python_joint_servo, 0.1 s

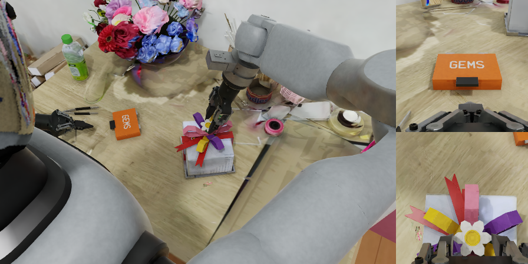R joints 34 74 -86 78 38 -7 -66, 451 25 163, -22 26 -94, 77 64 0, 45. L joints 127 -32 -53 -90 -45 -18 43, 324 400 41, 65 -60 -47, -68 -74 0, 0. Camera -14 -225 848, 50 31 -81, 52 -85 0
right.servo_j([0.585, 1.287, -1.501, 1.364, 0.668, -0.120, -1.154])
right.gripper.move(0.045)
left.servo_j([2.212, -0.559, -0.930, -1.579, -0.777, -0.321, 0.748])
left.gripper.move(0.000)

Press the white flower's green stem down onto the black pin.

right.servo_j([0.588, 1.285, -1.499, 1.367, 0.669, -0.122, -1.155])
right.gripper.move(0.035)
